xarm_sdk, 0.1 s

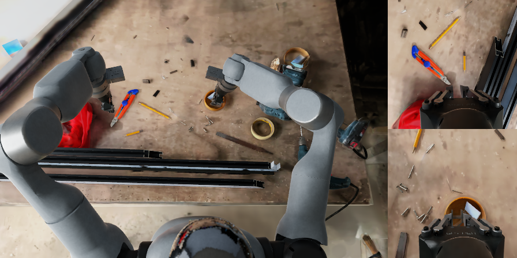R 597 -82 38, 6 20 -98, 96 -28 0, 23. L 510 301 190, 0 0 -100, -97 -26 0, 17. Camera 54 29 1257, 33 -2 -94, -4 -100 1
right.set_servo_cartesian([597.5, -82.2, 38.0, 179.9, -12.3, 74.0])
right.set_gripper_position(196)
left.set_servo_cartesian([510.3, 301.5, 190.5, 179.7, -0.1, -75.2])
left.set_gripper_position(138)

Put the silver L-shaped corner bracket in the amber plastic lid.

right.set_servo_cartesian([599.1, -82.3, 32.3, 179.9, -12.3, 74.1])
right.set_gripper_position(0)
left.set_servo_cartesian([510.5, 301.4, 190.7, 179.7, -0.1, -75.2])
left.set_gripper_position(139)
